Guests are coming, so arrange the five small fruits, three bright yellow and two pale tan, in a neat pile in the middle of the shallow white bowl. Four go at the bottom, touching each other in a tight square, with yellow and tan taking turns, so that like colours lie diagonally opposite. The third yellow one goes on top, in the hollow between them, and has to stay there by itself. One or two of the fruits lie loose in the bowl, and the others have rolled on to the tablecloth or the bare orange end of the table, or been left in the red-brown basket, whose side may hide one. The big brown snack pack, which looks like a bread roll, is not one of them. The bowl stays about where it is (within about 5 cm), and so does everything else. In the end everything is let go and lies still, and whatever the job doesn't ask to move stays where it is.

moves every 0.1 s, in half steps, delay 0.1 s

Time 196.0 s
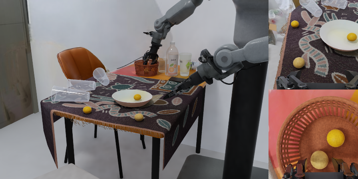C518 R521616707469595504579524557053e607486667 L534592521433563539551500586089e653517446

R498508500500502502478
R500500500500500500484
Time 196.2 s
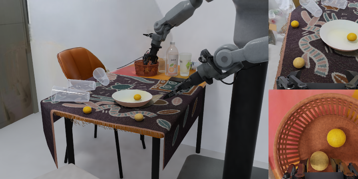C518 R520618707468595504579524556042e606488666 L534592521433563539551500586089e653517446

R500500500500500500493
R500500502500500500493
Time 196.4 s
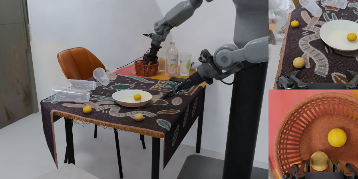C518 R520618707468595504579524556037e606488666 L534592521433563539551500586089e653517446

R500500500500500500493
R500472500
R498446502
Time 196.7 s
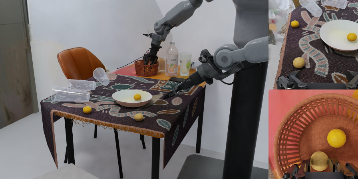C518 R521618707469595504579524556037e606488666 L534592521433563539551500586089e653517446

R491402509
R493374509
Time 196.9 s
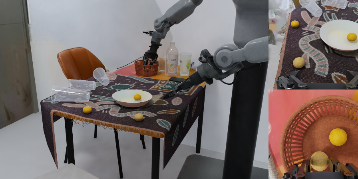C518 R521612706469595504579523557037e608484668 L534592521433563539551500586089e653517446

R478380465499494504490e553442529
R469400427499488504490e543458522
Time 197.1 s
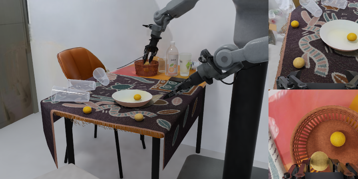C518 R520600706470595505579522557037e613477671 L534592521433563539551500586089e653517446

R463450380497480504504
R463484366498478502500
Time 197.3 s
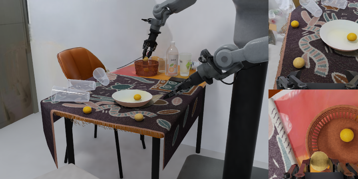C518 R517592697468595503576523561037e616474673 L534592521433563539551500586089e653517446

R469506357498476500490
R465508354498476500490
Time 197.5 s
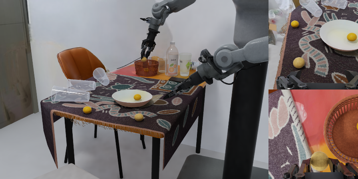C518 R514592685468595500571524566037e615473673 L534592521433563539551500586089e653517446

R465508354500476500504
R465508354500476500500
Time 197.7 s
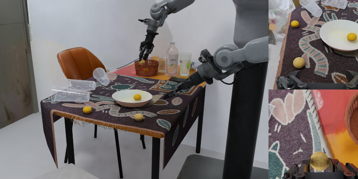C518 R510593671468595498566524571037e612473672 L534592521433563539551500586089e653517446

R465508352498476500490
R465510352498476500490
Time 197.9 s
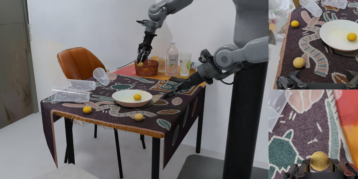C518 R507593657468595495560524576037e608474670 L534592521433563539551500586089e653517446

R465508352500476500504e446524469
R465508350500474500500e444528464
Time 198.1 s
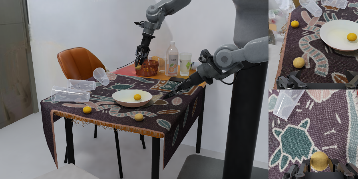C518 R504594644469595493554524580037e603475667 L534592521433563539551500586089e653517446

R466510348498476502490
R465510350498476500490
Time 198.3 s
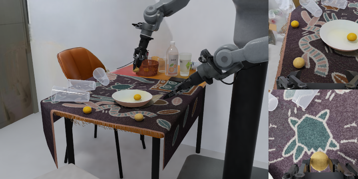C518 R500595630470595490548524585037e597478664 L534592521433563539551500586089e653517446

R467512350498476500504
R465510350500476500500
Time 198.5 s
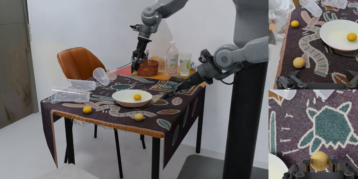C518 R497596616471595488541524588037e591480659 L534592521433563539551500586089e653517446

R469522355500476500490
R469530357500476500490
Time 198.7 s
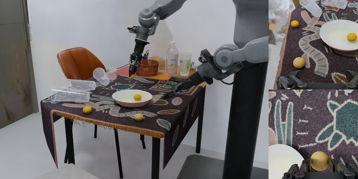C518 R494597602472595486534524591037e584482653 L534592521433563539551500586089e653517446

R480544380500480500504
R485552397500484500500
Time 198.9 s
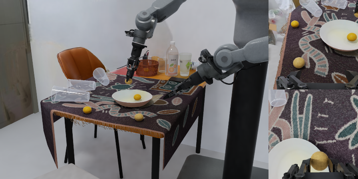C518 R490600590472595483527524593037e578484646 L534592521433563539551500586089e653517446

R497556431500488498490
R501550450500492498490
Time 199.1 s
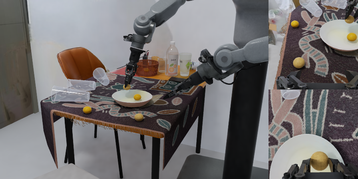C518 R489605581473595482522524594037e574488639 L534592521433563539551500586089e653517446

R501530478500496500504
R501512492
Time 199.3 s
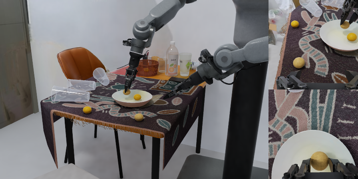C518 R489609577474595481520524595037e573490636 L534592521433563539551500586089e653517446

R500502502500500500490
hold
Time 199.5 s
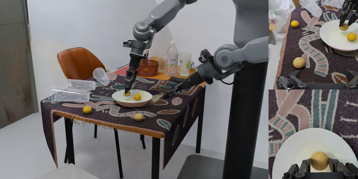C518 R489610576474595481520525595037e573491635 L534592521433563539551500586089e653517446

R500500502500500500504
hold
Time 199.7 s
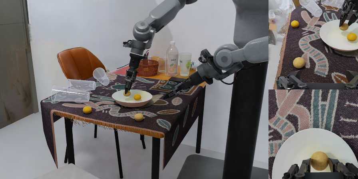C518 R489610576474595481520525595037e573491635 L534592521433563539551500586089e653517446

R506514503500500500490
R514530504
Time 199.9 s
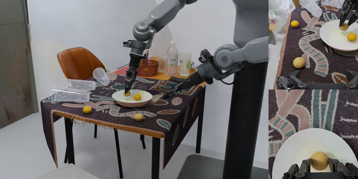C518 R489610576474595481519525595037e573491635 L534592521433563539551500586089e653517446

R518530502500500500504
R520520501
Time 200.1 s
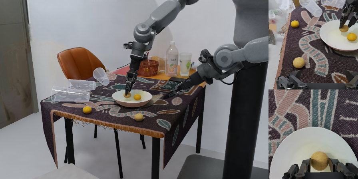C518 R490613576474595481519525595037e573492635 L534592521433563539551500586089e653517446

R512508502500500498490
R510506501
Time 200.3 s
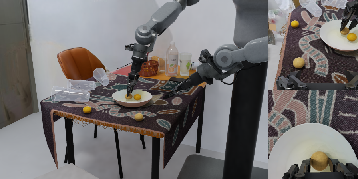C518 R492614576474595481519525595037e574493635 L534592521433563539551500586089e653517446

R506504501500500500504
R504502501
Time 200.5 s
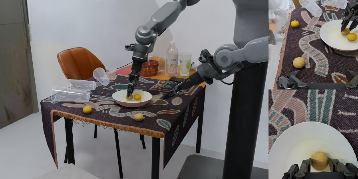C518 R492615576474595481519525595037e574493636 L534592521433563539551500586089e653517446

R504502501500500500514
R502502502500500500509
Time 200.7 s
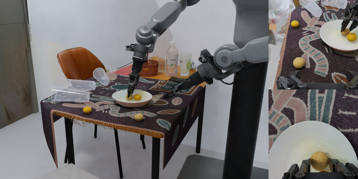C518 R492615576474595481519525595038e574493636 L534592521433563539551500586089e653517446

R502502500500500500506
hold
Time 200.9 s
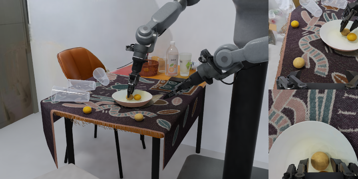C518 R492615576474595481519525595046e574493636 L534592521433563539551500586089e653517446

hold
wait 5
R502474502 L475504505499498496465
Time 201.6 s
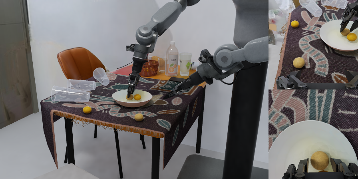C518 R493615576474595481519525595046e574493636 L534592521433563539551500586089e653517447

R505448505 L450506510497496494465
R504406517500504502500 L411504516495492491475e416578513
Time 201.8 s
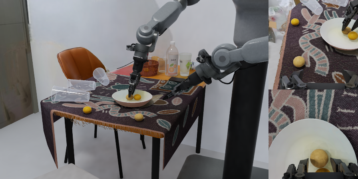C518 R494613576475595481519524595046e574492637 L532593522434565538550500587071e650520447

R506382529502506502500 L391510518492490487493e384592521
R511400572503516504508 L374508526490492487500
